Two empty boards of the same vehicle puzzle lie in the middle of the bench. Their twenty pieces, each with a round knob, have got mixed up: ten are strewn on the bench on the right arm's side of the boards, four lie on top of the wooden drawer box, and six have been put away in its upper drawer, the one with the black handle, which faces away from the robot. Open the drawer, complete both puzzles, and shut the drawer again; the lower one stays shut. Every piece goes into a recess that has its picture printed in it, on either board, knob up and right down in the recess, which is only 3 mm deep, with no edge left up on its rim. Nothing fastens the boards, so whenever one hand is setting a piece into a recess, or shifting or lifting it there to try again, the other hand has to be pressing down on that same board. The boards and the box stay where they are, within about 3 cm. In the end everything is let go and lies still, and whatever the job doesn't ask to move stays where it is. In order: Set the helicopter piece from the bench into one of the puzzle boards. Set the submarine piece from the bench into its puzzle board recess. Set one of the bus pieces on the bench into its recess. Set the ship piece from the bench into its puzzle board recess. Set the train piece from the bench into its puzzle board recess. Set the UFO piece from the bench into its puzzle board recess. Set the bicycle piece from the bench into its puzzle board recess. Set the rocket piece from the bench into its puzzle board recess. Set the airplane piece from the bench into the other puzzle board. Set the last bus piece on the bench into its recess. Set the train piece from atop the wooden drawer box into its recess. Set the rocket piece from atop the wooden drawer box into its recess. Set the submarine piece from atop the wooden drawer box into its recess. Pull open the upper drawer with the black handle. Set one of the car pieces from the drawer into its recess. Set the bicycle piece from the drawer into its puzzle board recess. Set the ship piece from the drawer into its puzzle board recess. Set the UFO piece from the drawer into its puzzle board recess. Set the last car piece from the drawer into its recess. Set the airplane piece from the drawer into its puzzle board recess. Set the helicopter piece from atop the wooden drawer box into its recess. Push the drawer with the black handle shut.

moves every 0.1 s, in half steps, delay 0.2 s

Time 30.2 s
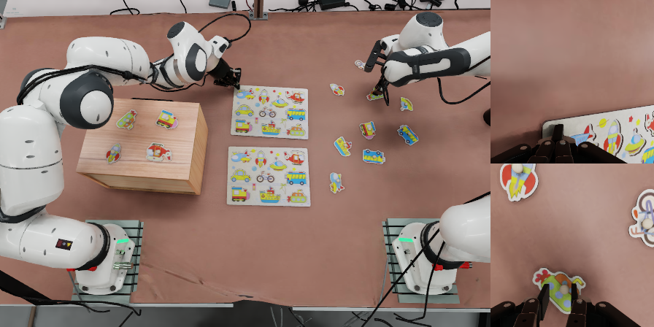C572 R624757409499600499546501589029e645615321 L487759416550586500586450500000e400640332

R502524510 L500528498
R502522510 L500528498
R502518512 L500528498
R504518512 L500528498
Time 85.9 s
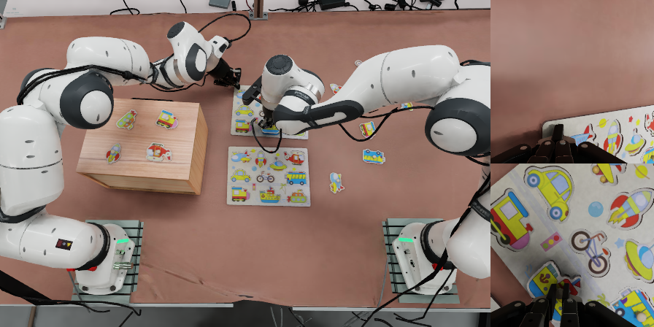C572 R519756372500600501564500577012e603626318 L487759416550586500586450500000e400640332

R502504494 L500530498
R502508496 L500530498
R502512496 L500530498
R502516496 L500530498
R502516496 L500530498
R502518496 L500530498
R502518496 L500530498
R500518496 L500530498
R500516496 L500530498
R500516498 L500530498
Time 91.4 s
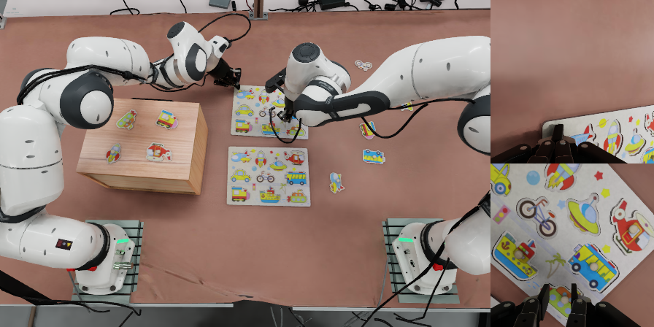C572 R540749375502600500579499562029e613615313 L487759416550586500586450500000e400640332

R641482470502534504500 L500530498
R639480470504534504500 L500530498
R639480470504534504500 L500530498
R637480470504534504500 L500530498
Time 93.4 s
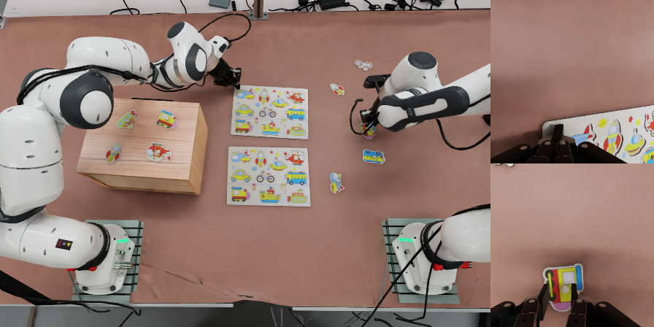C572 R611754371501600498600499509029e635600299 L487759416550586500586450500000e400640332

R504500490 L500530498
R504498490 L500530498
R504498490 L500530498
R504498490 L500530498
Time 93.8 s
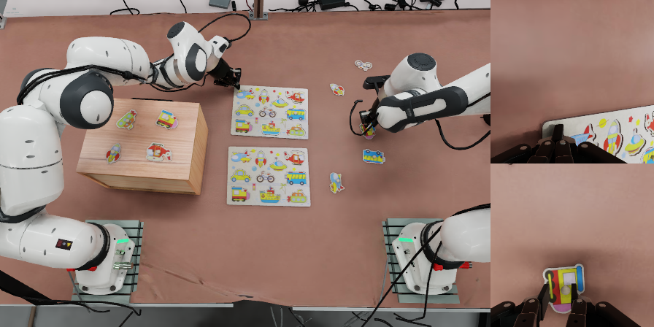C572 R611755371501600498600500509029e635601300 L487759416550586500586450500000e400640332

R504498490 L500530498
R504498488 L500530498
R504496490 L500530498
R502492492 L500530498
R502490496 L500530498
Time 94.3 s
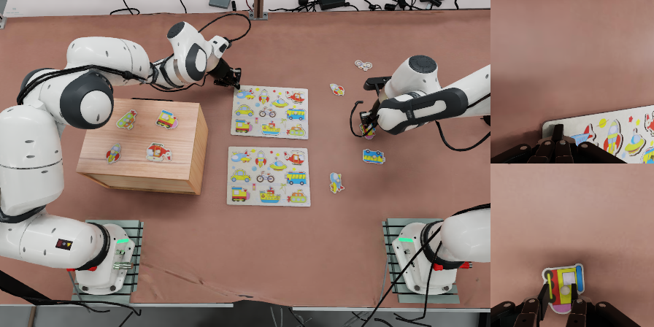C572 R612756370500600499600500508029e635601300 L487759416550586500586450500000e400640332

R500490498 L500532498
R500490498 L500532498
R502490498 L500532498
R502490498 L500530498
R502490498 L500530498
R500490498 L500530498
R500490498 L500530498
R500490496 L500530498
R502490496 L500530498
R502490496 L500530498
R502490496 L500530498
R500490496 L500530498
R500490496 L500530498
R500490496 L500532498
R500492496 L500532498
R500492496 L500532498
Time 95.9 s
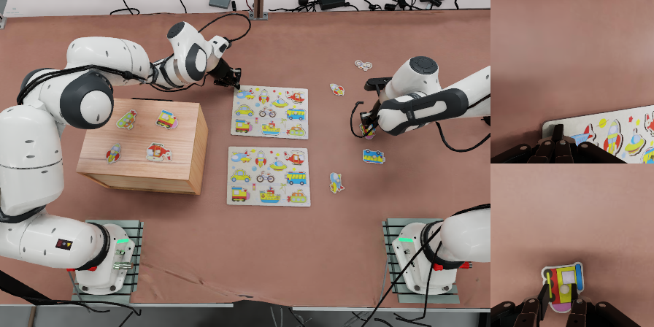C572 R612755370500600500600500508029e635600300 L487759416550586500586450500000e400640332

R500494498 L500530498
R500494498 L500530498
R500496498 L500530498
R500496498 L500530498
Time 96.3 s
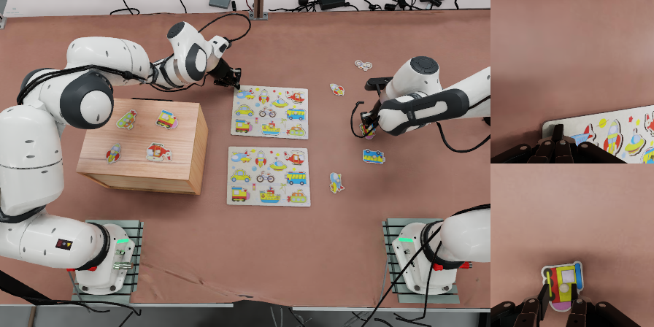C572 R612755370500600500600500507029e636600299 L487759416550586500586450500000e400640332

R504504498 L500530498
R508512498 L500530498
R508512498 L500530498
R506518500 L500530498
R502522502 L500530498
R500520504 L500530498
R500524504 L500532498
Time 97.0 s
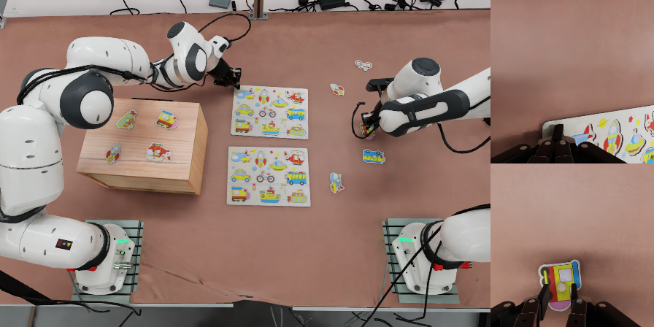C572 R613756369499600500600501507029e636600299 L487759416550586500586450500000e400640332

R500526504 L500532498
R500526504 L500532498
R500526504 L500530498
R500524506 L500530498
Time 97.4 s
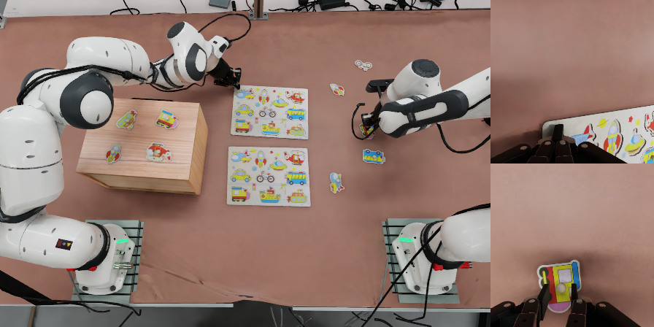C572 R613757369499600500600501506029e636601300 L487759416550586500586450500000e400640332

R498522506 L500530498
R498520506 L500530498
R498518506 L500530498
R498516508 L500530498
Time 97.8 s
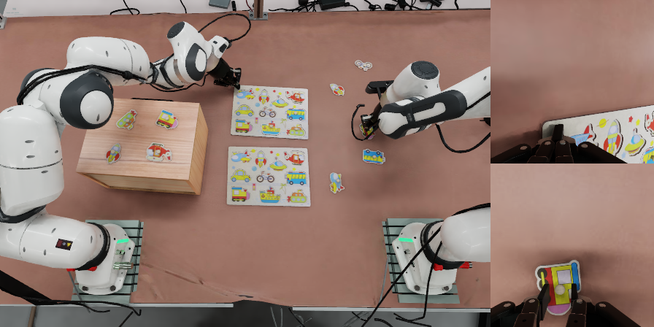C572 R613759369499600500600501506029e636601301 L487759416550586500586450500000e400640332

R498514508 L500530498
R498514508 L500530498
R498514508 L500530498
R498514508 L500532498
R498514508 L500532498
R498514508 L500532498
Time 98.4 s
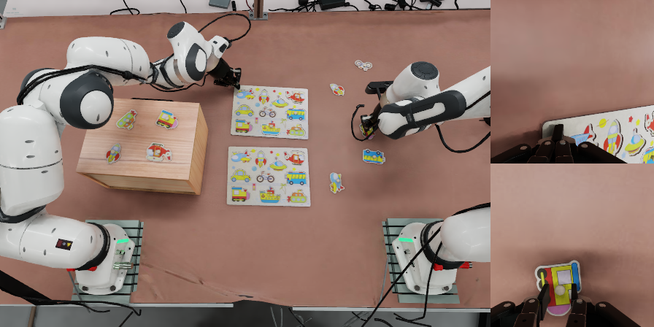C572 R613759369499600500600501506029e636602302 L487759416550586500586450500000e400640332

R498510508 L500530498
R496506508 L500530498
R496502506 L500530498
R496502504 L500530498
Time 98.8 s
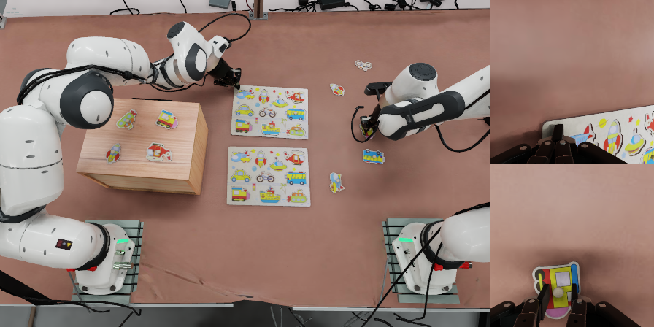C572 R613760369499600500600501508029e636602303 L487759416550586500586450500000e400640332

R496502504 L500530498
R496502504 L500532498
R496502504 L500532498
R498502504 L500532498
R498502502 L500532498
L500530498
L500530498
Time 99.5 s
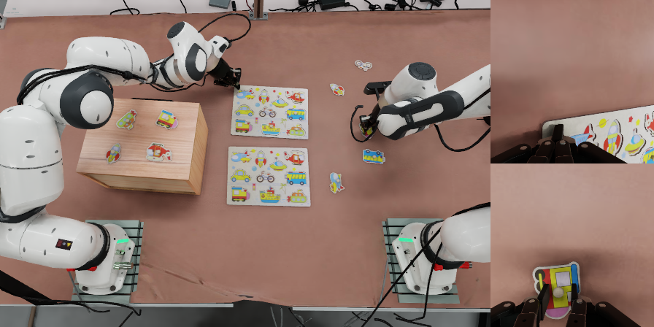C572 R613760370499600500600501508029e635603304 L487759416550586500586450500000e400640332

R500502500498500498471 L500530498
R500502500498500498471 L500530498
R500502498498500498472 L500530498
R500504494498500500487 L500530498
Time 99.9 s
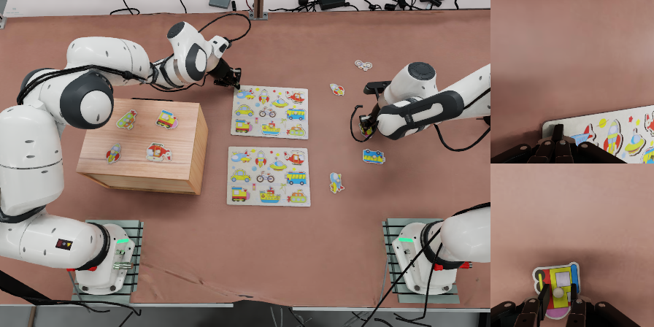C572 R613760370500600501600500508013e635603304 L487759416550586500586450500000e400640332

R502504494498500500488 L500530498
R502504494498500500487 L500532498
R502504494 L500532498
R502504494 L500532498
R502504494 L500530498
R502504494 L500530498
R502504494 L500530498
R502504494 L500530498
R502504494 L500530498
R502504494 L500530498
R502504494 L500530498
R502504494 L500532498
R502504494 L500532498
R502504494 L500532498
R502488494 L500530498
R502472494 L500530498
R492444494498492500490 L500530498
R482418495498484500490 L500530498
R448404499500474500490 L500530498
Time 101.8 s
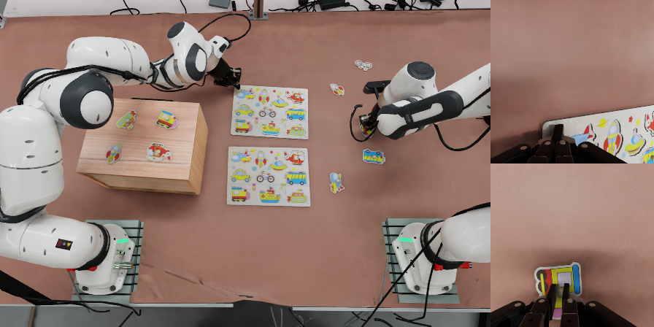C572 R613760370500600500600500508012e635602302 L487759416550586500586450500000e400640332

R420398504502466502490 L500530498
R394420501502462502490 L500530498
R378444501502460502490 L500530498
R372464500500460502490 L500532498
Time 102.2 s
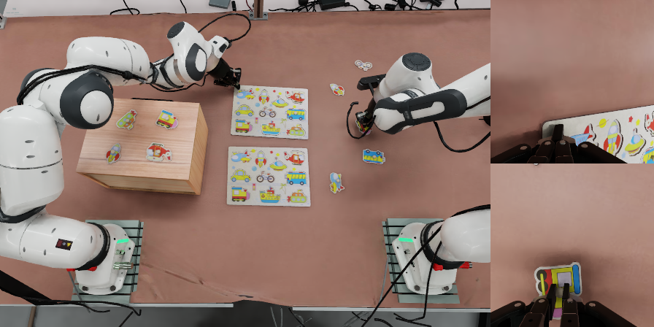C572 R603750370501600500598499522012e633600298 L487759416550586500586450500000e400640332

R370476502500458502490 L500532498
R372486508500458502490 L500532498
R374492514500456500490 L500530498
R373494516500456500490 L500530498
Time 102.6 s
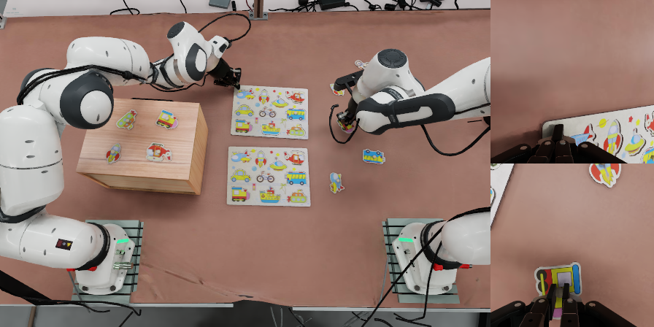C572 R583747369500600500592500540012e629600297 L487759416550586500586450500000e400640332

R371494518498456500490 L500530498
R369492518498456500490 L500530498
R367490518500456500490 L500530498
R367488518500456500490 L500530498
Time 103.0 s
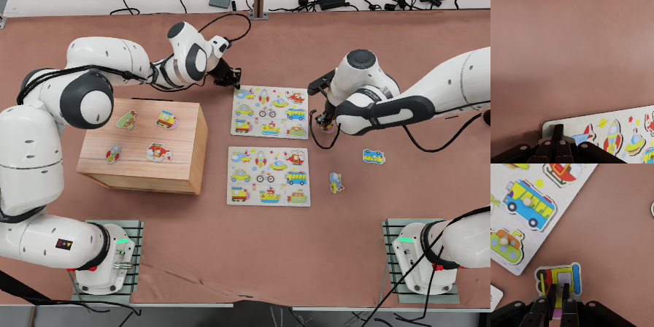C572 R564747369500600500582500557012e624604303 L487759416550586500586450500000e400640332

R367488518500456500490 L500530498
R367488518500456500490 L500530498
R365488520500456502490 L500532498
R363488520500458502490 L500532498
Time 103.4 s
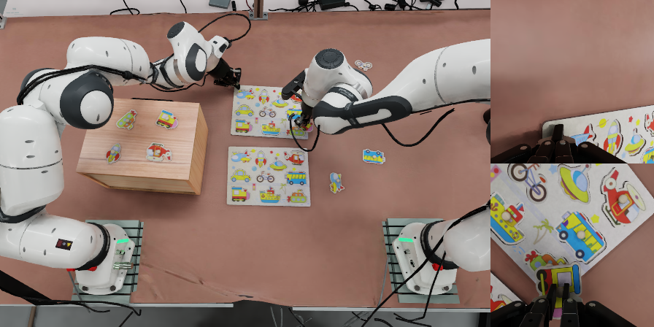C572 R545747370500600500569499573012e617610309 L487759416550586500586450500000e400640332

R363488520498458502490 L500532498
R363488520498456500490 L500530498
R361486520500456500490 L500530498
R359486520500456502490 L500530498
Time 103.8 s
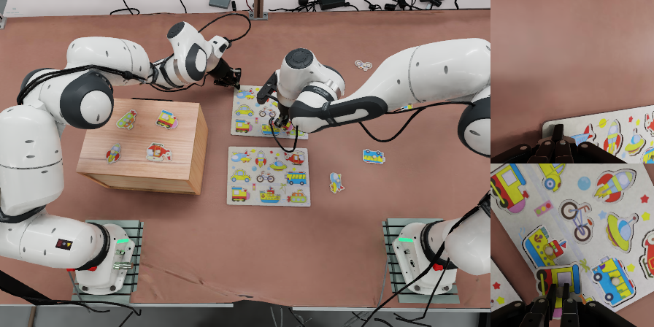C572 R526748370500600500553500585012e609618314 L487759416550586500586450500000e400640332

R357486520500458502490 L500530498
R367492520500460502490 L500530498
R377498521500462502490 L500530498
R401508521498468502490 L500532498
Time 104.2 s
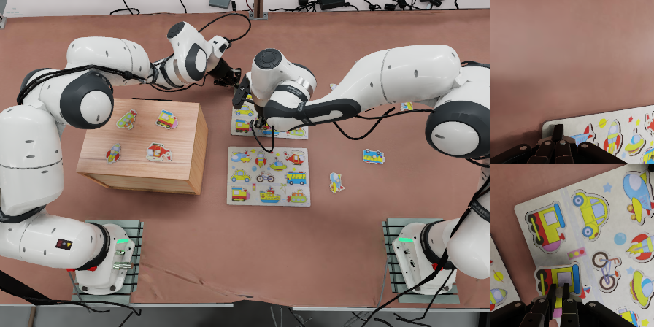C572 R507749371501600501535499594012e600628317 L487759416550586500586450500000e400640332

R419516520498472502490 L500532498
R445518520498478502490 L500532498
R461518519500482504490 L500530498
R478508517500486504490 L500530498
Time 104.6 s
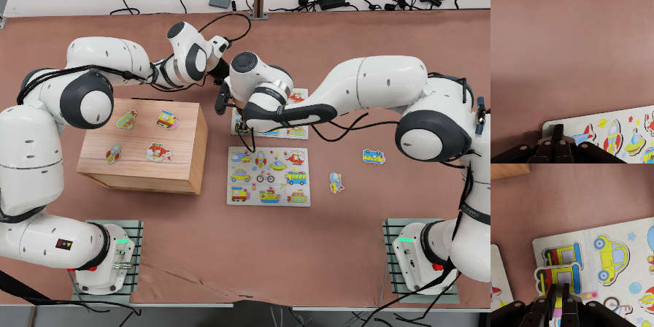C572 R495754371501600500522500597012e592639319 L487759416550586500586450500000e400640332

R484498516500490504490 L500530498
R486488514500492504490 L500530498
R486482514502494504490 L500530498
R486476512502494504490 L500530498
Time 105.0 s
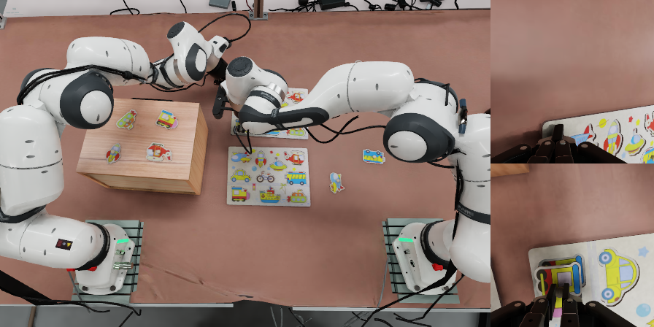C572 R494759372501600499519501598012e590644320 L487759416550586500586450500000e400640332

R486476512502494504490 L500532498
R486476512502494504490 L500532498
R486476512502494504490 L500532498
R486476512502494504490 L500530498
R486476512502494504490 L500530498
R488480510500494504490 L500530498
R492484504 L500530498
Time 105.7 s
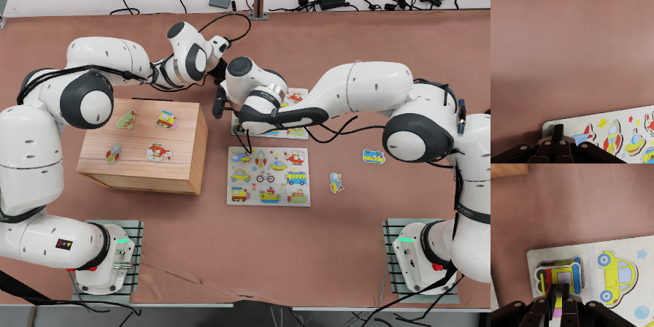C572 R493758373501600500518500598012e590644320 L487759416550586500586450500000e400640332

R498492500 L500530498
R500496496 L500530498
R502498496 L500530498
R502498496 L500530498
